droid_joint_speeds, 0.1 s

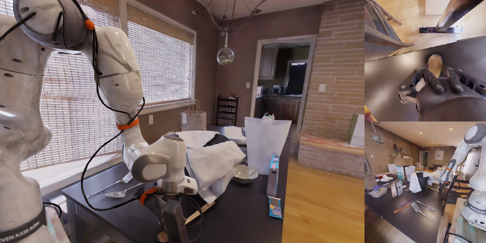R joints -41 16 9 -150 -17 163 -16, 352 -202 26, -7 0 -100, 0 100 0, 47. Camera 14 -598 537, 70 69 -21, 70 -71 2

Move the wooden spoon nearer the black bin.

[0.05, 0.08, -0.04, 0.03, -0.03, 0.05, 0.04, 0.91]
